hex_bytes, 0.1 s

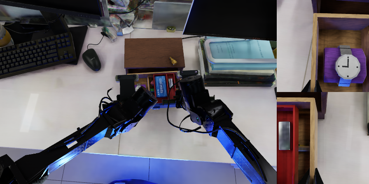R 159 676 258, -4 83 55, 100 0 7, 5. L -36 674 249, -4 79 62, 100 0 6, 5. Camera 769, 0 93 37, 100 0 0

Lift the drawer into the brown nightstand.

822801816800800800FFF821809819800800800FFF
